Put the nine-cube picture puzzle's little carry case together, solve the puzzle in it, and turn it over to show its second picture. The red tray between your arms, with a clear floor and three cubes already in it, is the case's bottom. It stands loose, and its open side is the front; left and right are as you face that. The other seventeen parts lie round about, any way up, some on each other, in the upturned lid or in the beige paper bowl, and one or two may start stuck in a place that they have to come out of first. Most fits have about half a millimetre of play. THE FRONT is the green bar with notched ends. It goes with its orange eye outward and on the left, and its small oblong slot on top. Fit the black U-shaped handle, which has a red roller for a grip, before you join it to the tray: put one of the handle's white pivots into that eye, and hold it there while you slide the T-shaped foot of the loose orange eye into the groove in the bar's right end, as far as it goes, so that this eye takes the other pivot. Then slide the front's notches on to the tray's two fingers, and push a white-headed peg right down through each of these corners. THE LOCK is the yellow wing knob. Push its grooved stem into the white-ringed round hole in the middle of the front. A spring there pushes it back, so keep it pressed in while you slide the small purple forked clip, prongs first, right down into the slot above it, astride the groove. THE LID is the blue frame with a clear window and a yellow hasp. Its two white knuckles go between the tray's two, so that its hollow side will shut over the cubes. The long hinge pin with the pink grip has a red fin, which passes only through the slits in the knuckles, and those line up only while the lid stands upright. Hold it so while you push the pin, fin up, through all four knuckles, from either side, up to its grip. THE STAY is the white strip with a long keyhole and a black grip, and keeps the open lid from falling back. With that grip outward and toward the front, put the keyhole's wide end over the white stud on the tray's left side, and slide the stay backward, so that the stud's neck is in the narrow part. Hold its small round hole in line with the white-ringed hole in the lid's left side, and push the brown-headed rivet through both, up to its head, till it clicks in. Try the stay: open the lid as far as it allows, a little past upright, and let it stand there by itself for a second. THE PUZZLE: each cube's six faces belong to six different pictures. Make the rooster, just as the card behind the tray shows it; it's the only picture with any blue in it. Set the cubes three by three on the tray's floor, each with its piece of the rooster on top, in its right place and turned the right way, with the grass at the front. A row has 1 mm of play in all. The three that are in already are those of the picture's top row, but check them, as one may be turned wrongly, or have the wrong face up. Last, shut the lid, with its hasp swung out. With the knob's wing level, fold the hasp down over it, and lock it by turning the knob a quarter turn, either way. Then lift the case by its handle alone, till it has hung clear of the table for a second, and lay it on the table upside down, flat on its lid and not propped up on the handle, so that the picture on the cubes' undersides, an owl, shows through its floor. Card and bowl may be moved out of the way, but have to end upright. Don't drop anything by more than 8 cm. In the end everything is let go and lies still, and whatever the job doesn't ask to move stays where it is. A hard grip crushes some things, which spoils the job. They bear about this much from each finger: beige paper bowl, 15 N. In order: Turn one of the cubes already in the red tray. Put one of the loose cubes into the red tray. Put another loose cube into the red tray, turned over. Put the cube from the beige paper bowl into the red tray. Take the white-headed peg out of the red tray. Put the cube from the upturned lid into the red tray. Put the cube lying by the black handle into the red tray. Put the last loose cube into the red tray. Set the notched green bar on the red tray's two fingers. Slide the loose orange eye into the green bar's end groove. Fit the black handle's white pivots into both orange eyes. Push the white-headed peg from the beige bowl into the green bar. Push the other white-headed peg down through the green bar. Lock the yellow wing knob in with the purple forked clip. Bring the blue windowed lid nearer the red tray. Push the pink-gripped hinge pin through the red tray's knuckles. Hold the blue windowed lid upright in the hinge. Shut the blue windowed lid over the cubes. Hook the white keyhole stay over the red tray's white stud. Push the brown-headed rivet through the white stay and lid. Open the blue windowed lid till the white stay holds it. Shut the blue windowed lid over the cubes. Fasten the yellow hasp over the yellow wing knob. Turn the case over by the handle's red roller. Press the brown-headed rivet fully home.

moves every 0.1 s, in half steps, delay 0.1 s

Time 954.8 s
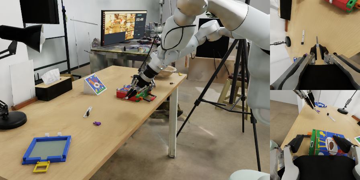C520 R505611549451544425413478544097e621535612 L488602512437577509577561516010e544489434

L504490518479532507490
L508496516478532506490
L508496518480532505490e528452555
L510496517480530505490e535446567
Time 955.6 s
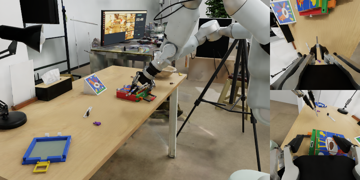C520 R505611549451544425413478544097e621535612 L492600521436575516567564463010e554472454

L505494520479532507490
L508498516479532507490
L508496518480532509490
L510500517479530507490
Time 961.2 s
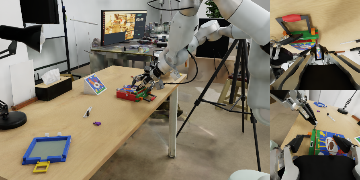C520 R505611549451544425413478544097e621535612 L505606543439570537450501414010e549480459

L500504500
L500506500
L500508500e480526481
L500508500e477530473
L502510499
L502508499
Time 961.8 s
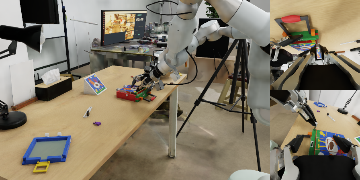C520 R505611549451544425413478544097e621535612 L505608543439570537450501414010e547484457

L502514499
L502518499e480532485
L502516499e480534481
L504514498
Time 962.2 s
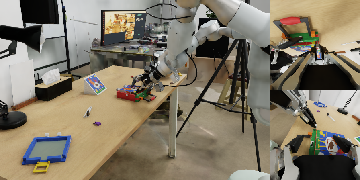C520 R505611549451544425413478544097e621535612 L505610544439570537450501414010e545487456

L502512499
L502514499
L502514499e489524490
L502514499e487526486
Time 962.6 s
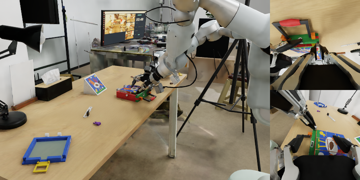C520 R505611549451544425413478544097e621535612 L505612544439570537449501414010e543490454

L502512499
L502508499
L502504499
L502504499
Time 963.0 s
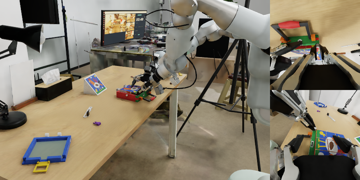C520 R505611549451544425413478544097e623534613 L505613544439570537450501414010e542493453

L504504498
L504504498
L502504499
L502504499
L502502499
L502502499
L502504499
L502504499
L502502499
L504502498
R518500525512504508500 L502504499500500500514
R534500550525508515500 L502504499500500500511
R533496542518506511500 L502502499500500500508
R535494532519504509460 L508482490505496497525
R540496543526504514460 L518466476510490498524e497496451
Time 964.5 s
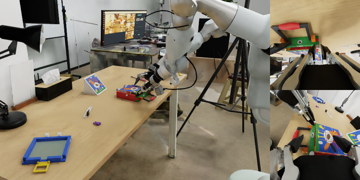C520 R511611558443551435418463543087e631529618 L506613542439571536451503413026e542493451

R532494540518504511461e555486523 L511468482509492500517e497500455
R534498535519504509479e556492521 L502482486515488495505
R537494547526506512491 L485486478522480494500
R530490537518506510500 L487492482516484497500
